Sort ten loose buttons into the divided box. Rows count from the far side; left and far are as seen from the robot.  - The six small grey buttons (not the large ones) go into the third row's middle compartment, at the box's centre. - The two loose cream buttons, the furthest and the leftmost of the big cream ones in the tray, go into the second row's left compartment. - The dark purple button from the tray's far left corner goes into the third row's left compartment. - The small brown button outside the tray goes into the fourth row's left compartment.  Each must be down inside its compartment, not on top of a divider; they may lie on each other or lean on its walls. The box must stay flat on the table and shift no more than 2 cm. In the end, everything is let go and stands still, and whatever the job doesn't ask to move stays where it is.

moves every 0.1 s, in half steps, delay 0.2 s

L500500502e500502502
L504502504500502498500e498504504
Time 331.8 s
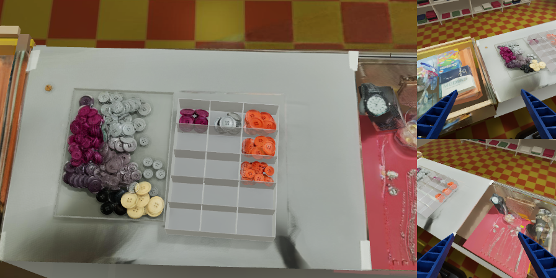C569 R601667287463561570589501545102e616654183 L398665275527555579595501467102e395668173

L509506509501504494500e495510510
L513508515503506490500e493516515
L518510522503508488500e490522521
L522510526503508486500e487524527
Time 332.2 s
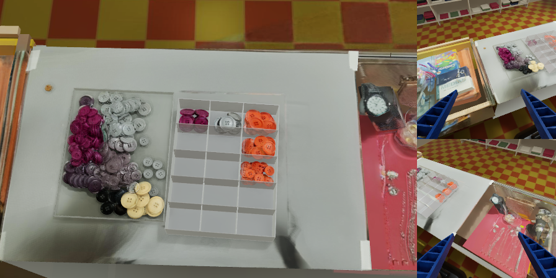C569 R601667287463561570589501545102e616654183 L400666276530554579594499466102e394669174

L527510531504510484500e485528535
L533512535504514482500e484530541
L540512540502516482500e484530547
L548512543502518482500e483530553
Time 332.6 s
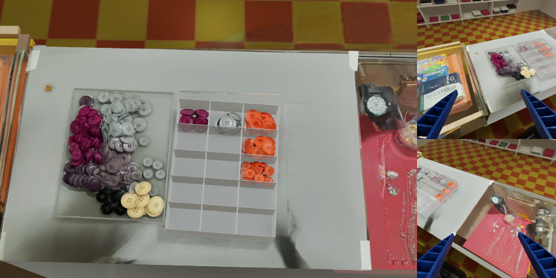C569 R601667287463561570589501545102e616654183 L404668281540549578591490459102e392674180

L556510543502520482500e484532559
L564510546502522482500e486530565
L572508547500524482500e487526569
L578506546498526484500e489522575
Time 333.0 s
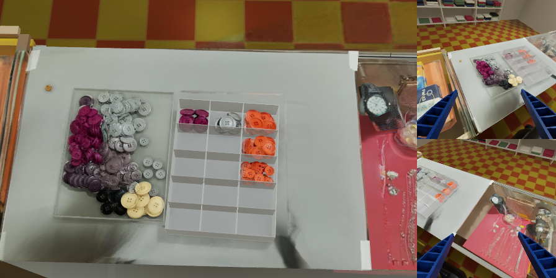C569 R601667287463561570589501545102e616654183 L415671290556542571583479448102e389681191

L584504544497528486500e490518579
L592504543497528488500e494514584
L597504539497530492500e496510586
L599502532496532496500e500502588
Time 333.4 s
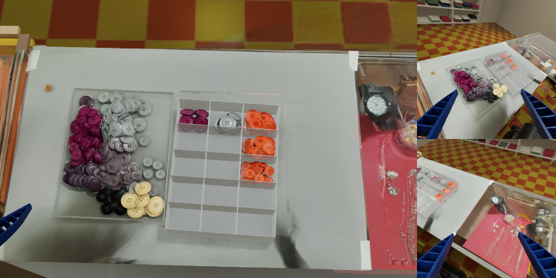C569 R601667287463561570589501545102e616654183 L431672299573536559568469434102e387685206

L602502526494530497500e502494589
L603504520494530501500e506486587
L601508516493530505500e508480587
L597510511493528509500e510472585
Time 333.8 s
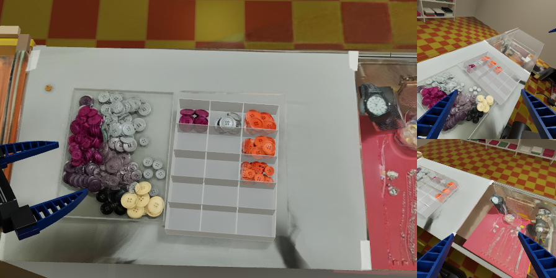C569 R601667287463561570589501545102e616654183 L452674305585535540552464422102e387685224

L592512507495528514500e512466582
L586516502495526516500e515458578
L578522499494522520500e517454570
L566526498496520524500e518450564
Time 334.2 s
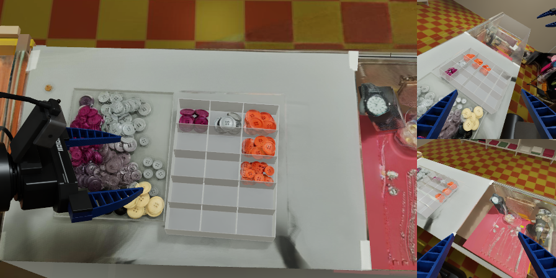C569 R601667287463561570589501545102e616654183 L471676307588543520538463415102e389679241

L556526499498518526500e520444560
L544528502498514526500e521442552
L532530503499510528500e520440544
L522532506499508528500e520438538
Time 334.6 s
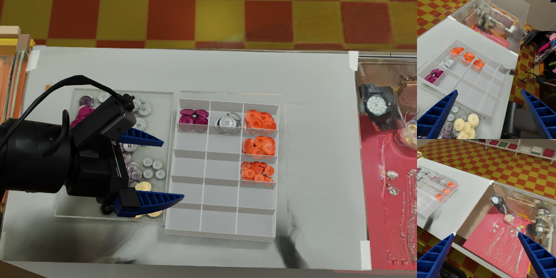C569 R601667287463561570589501545102e616654183 L484682306582557507532465412102e393669253

L511530511501506528500e521438532
L498528516503502530500e520438526
L490524519503500528500e520438520
L484520523504498526500e519440514
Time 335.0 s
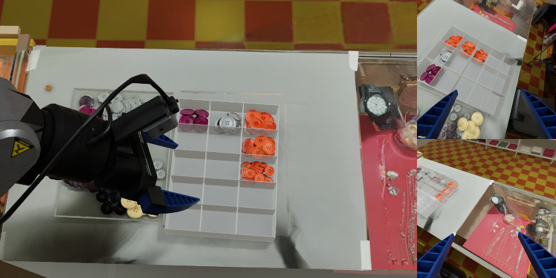C569 R601667287463561570589501545102e616654183 L488689308569573502533471410102e397657261

L476516524506496527500e517444510
L469512525506494525500e516446504
L465508527506492523500e514450501
L465504527506492523500e512454499
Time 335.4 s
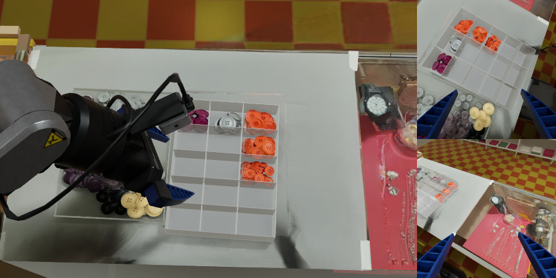C569 R601667287463561570589501545102e616654183 L484693312553584506540481410102e401645264

L465500527506492521500e512458497
L464498525506492517500e509462495
L464496523507492515500e505468492
L468494521507492513500e507472493
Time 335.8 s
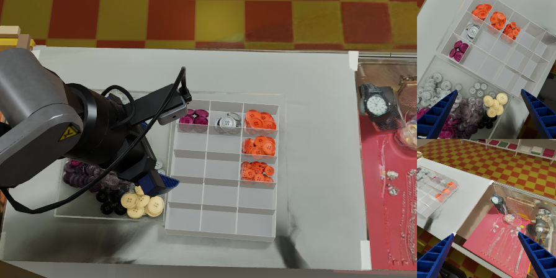C569 R601667287463561570589501545102e616654183 L477694317540591511547491412102e404636263

L472494519505492511500e505476494
L476494516503494508500e505482494
L483494510503496506500e502488496
L489496505e500492496
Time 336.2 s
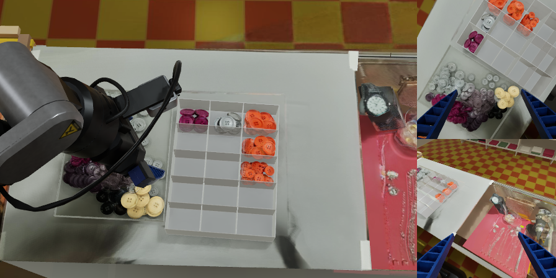C569 R601667287463561570589501545102e616654183 L471693321531594517552498414102e405631262

L494500501e500496498
hold
hold
hold
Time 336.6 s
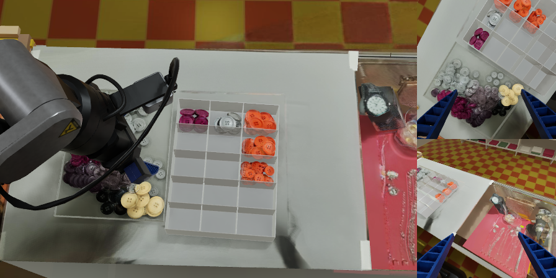C569 R601667287463561570589501545102e616654183 L469693322529594518553500415102e405629262

hold
L499508506500504502460
L499520512498508504460
L498544524493522513460
L495562534490534523460
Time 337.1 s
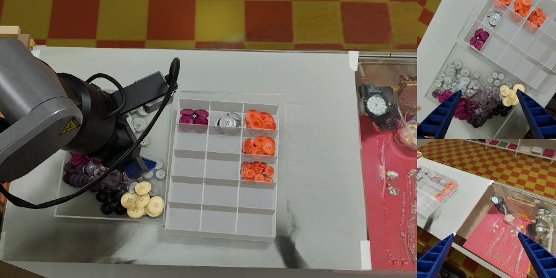C569 R601667287463561570589501545102e616654183 L469693323529594518551501414079e407630263

L497568534490538525467
L495566532490538525483e582514550
L498556524492528519500e569506537
L498542520496518516500
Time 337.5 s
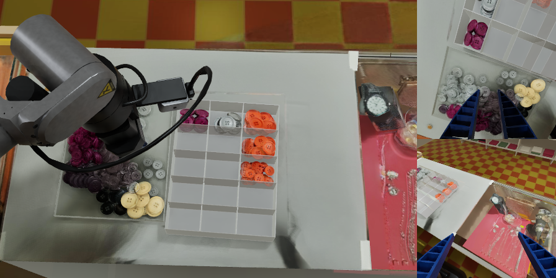C569 R601667287463561570589501545102e616654183 L468705329517598506527501404026e417634272

L499528510497508508500
L500522500
L498512500
L500506500e504492498
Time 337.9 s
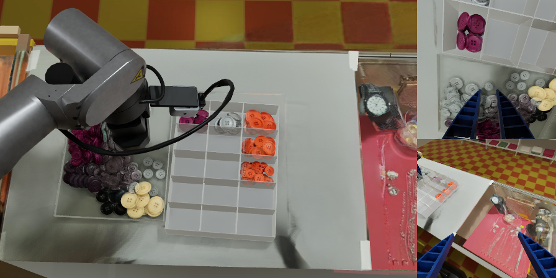C569 R601667287463561570589501545102e616654183 L468713332509600502516500401024e427636277

Le504490498
hold
hold
hold
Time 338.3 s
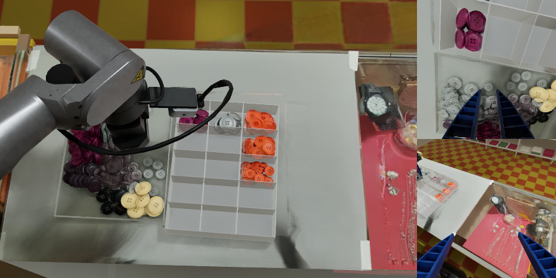C569 R601667287463561570589501545102e616654183 L468714332509600501516500401024e427635277

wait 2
L500514500
L500528500
L500532498
L500526498
L500516500
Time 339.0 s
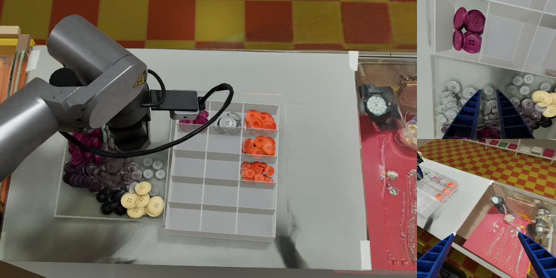C569 R601667287463561570589501545102e616654183 L468717332509600501516500401024e427636278

L500510500
L500504500
hold
hold
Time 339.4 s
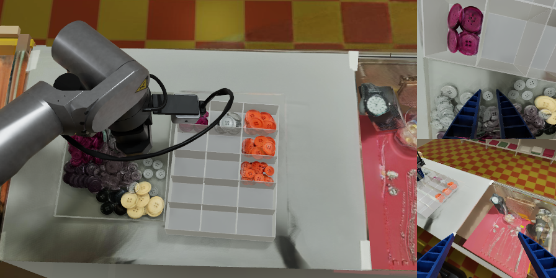C569 R601667287463561570589501545102e616654183 L469720332509600501516500401024e427638278

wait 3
L498502500500500500485
L498502500500500500485
L498502500500500500492
L498502500500500500493
L498502500500500500493
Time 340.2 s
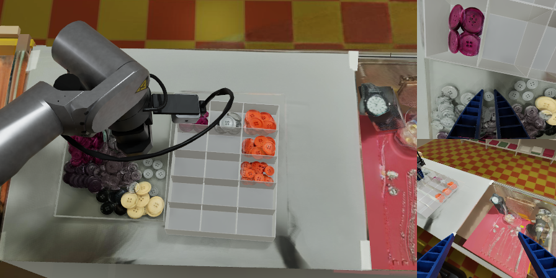C569 R601667287463561570589501545102e616654183 L469720332509600502516500401017e427637278

L498502500500500500493
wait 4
L498486500
L498468500
L510430497500480500490
L524400496504460496490
L560422482507446495490
L586458464504436496490e527450487
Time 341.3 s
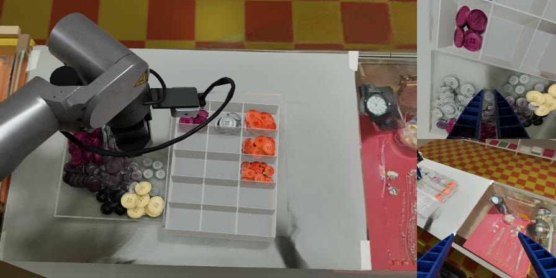C569 R601667287463561570589501545102e616654183 L469712331508600501527499404017e428634277

L603484453502436496490
L605490456504436496490
L598502457504456498490
L594508461504476498490e553504511
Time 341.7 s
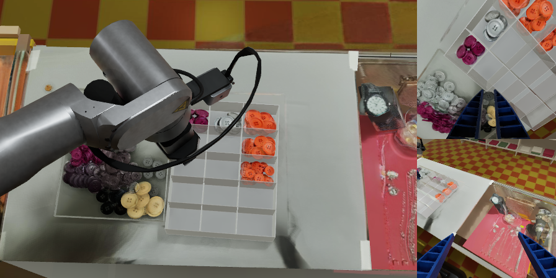C569 R601667287463561570589501545102e616654183 L486705324509599508570500429017e433625275

L564526478502488500490e535526517
L541542488
L516538498
L508524503
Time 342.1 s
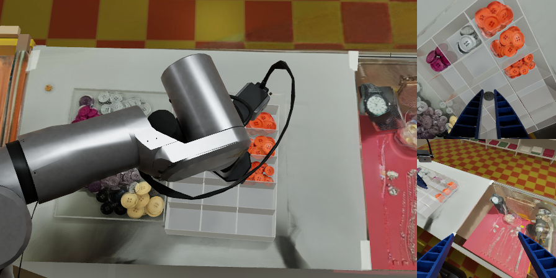C569 R601667287463561570589501545102e616654183 L502709317507599511582501442017e442625277

L504508504
L504500502e496510504
L504494502e494508503
L504494500
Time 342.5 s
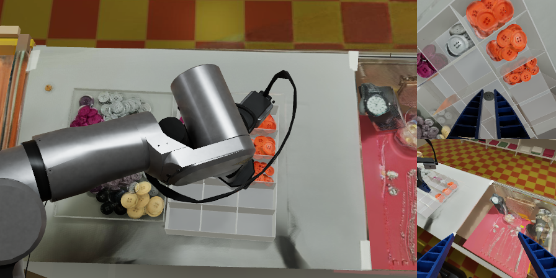C569 R601667287463561570589501545102e616654183 L503714317507599511581501442017e444628278

L504494502
L502494502
L502494502
L502496502
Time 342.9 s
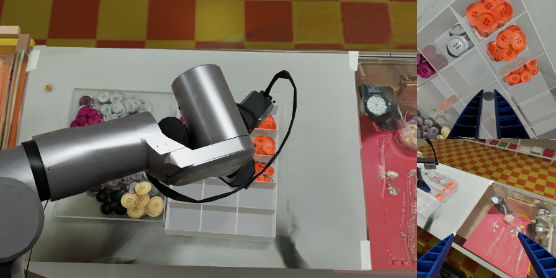C569 R601667287463561570589501545102e616654183 L503714317507599511582500442017e444630279

hold
hold
hold
L500500500500500500514
L500500500500500500508
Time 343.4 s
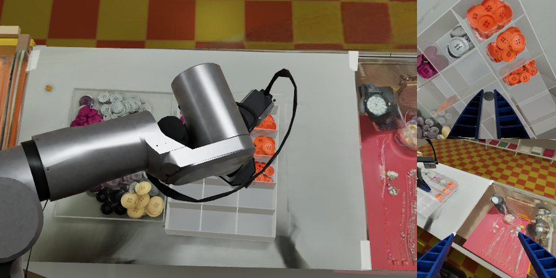C569 R601667287463561570589501545102e616654183 L503714318508599511582500442017e443629279

L500500500500500500505
hold
hold
hold
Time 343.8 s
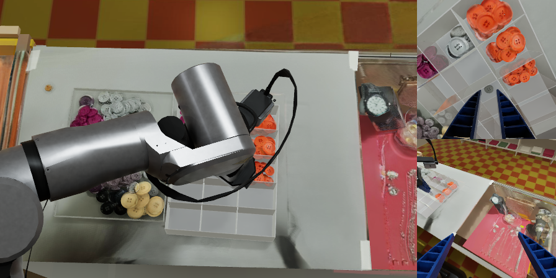C569 R601667287463561570589501545102e616654183 L503714318508599511582500442025e443629279

hold
L498484498
L496470496
L468452497498504502500
L438446494493508505500
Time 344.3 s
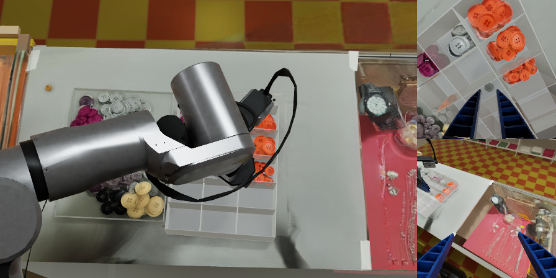C569 R601667287463561570589501545102e616654183 L503712317507599511582500442025e442629278

L403464501487512511500
L385488503480518516500
L389512504480516516500
L405524503483512512500
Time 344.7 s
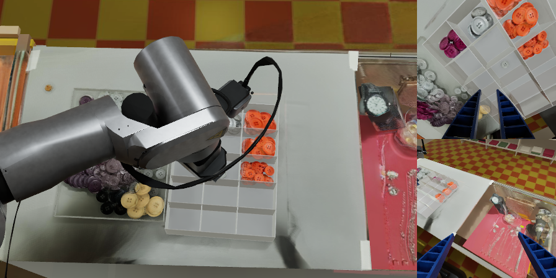C569 R601667287463561570589501545102e616654183 L488704317501600504576501435025e436626276

L442540501489508509500
L470550499493504505500e504508504
L490542495e508502503
L494528499
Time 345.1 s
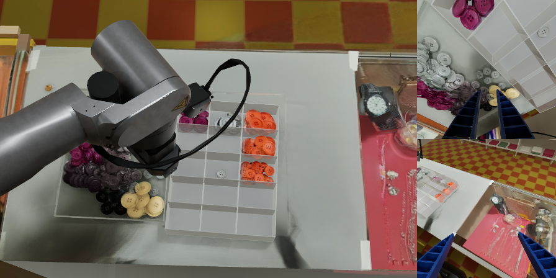C569 R601667287463561570589501545102e616654183 L472709317493600494570500428025e432629277

L500514500
L500506498
hold
hold
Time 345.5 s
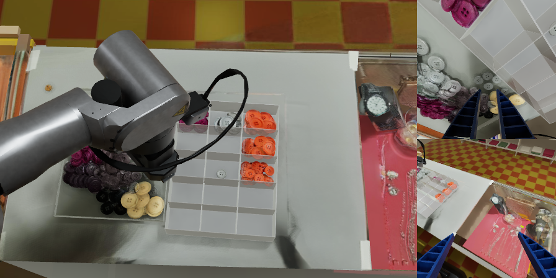C569 R601667287463561570589501545102e616654183 L471714317493599493569500428025e433630277

L498516498
L498528498
L496530498
L498524498
L498518498
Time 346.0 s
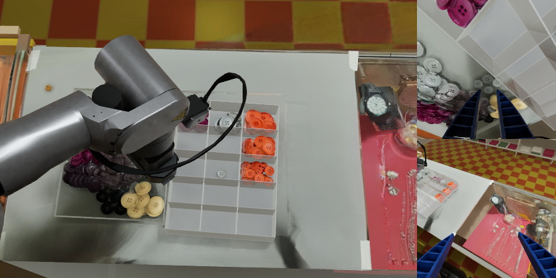C569 R601667287463561570589501545102e616654183 L471717317493599493569500428025e432631277

L498512498
L500506498500500500485
L500504498500500500485
L498504500500500500491
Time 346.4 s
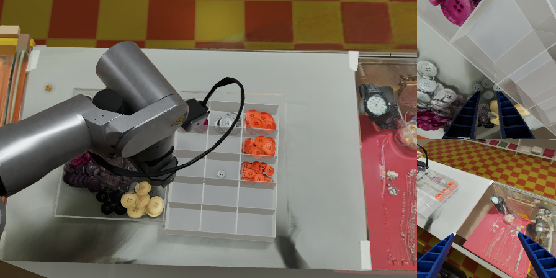C569 R601667287463561570589501545102e616654183 L470720317493599493569500428021e432632278

L498504500500500500493
L498504500500500500493
L498504500500498500493
L498502500
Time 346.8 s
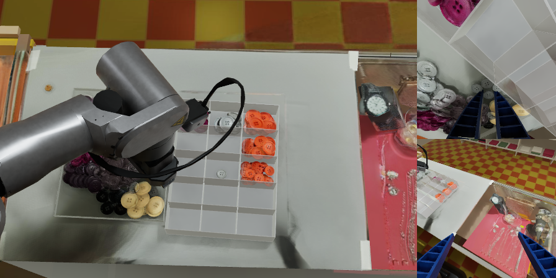C569 R601667287463561570589501545102e616654183 L471720317493599493569500428017e432632278

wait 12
L500490500
L500476500
L504442500504496498490
L510416501509494493490
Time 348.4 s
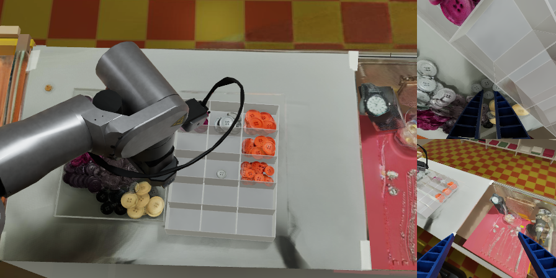C569 R601667287463561570589501545102e616654183 L470719316493599493570500428017e432631277

L554426503515488487490
L594450503520482484490
L617474499520486482490
L613488499518486484490
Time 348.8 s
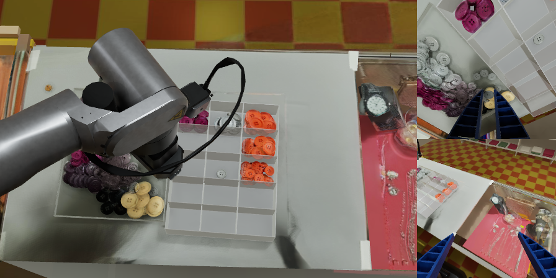C569 R601667287463561570589501545102e616654183 L477706317499600500576501435016e431626275

L595510499511492491490
L580522502506498497490
L550534505e532532521
L524540504e512538519
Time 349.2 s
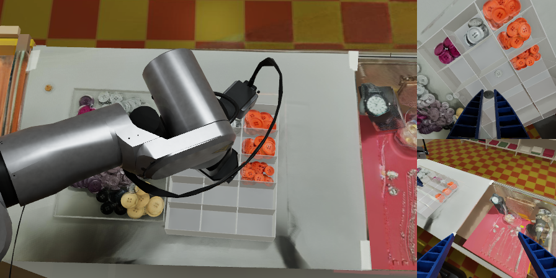C569 R601667287463561570589501545102e616654183 L498706317507599511581500442016e439624276

L508534501
L506522501
L504508502
hold
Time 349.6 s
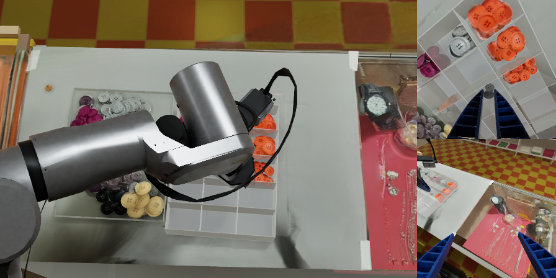C569 R601667287463561570589501545102e616654183 L503713318508599511581501442016e443629279

hold
hold
L500498500500500500514
L500498500500500500508
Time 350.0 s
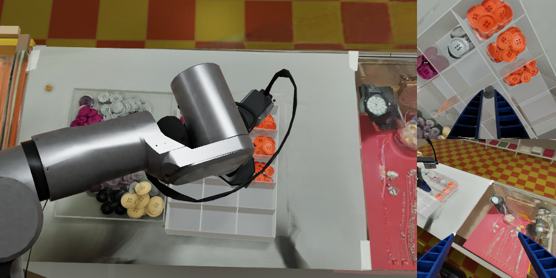C569 R601667287463561570589501545102e616654183 L503714318508599511581500442016e443630279

L500498500500500500505
hold
hold
hold
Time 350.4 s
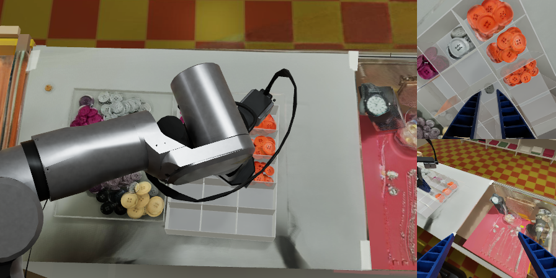C569 R601667287463561570589501545102e616654183 L503714318508599511581500442025e443630279

hold
L500486498
L498474498
L474454502500510500500
L451444503500518500500
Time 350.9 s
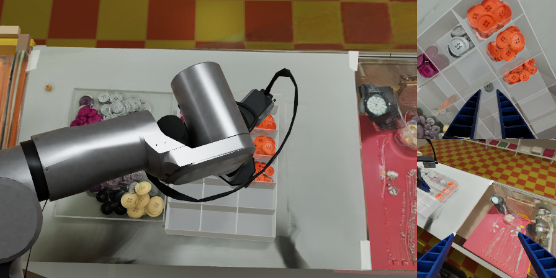C569 R601667287463561570589501545102e616654183 L503712317507599511581500442025e442629278

L427464511500538500500
L410488514498558502500
L402502513496560504500
L410502514498560504500
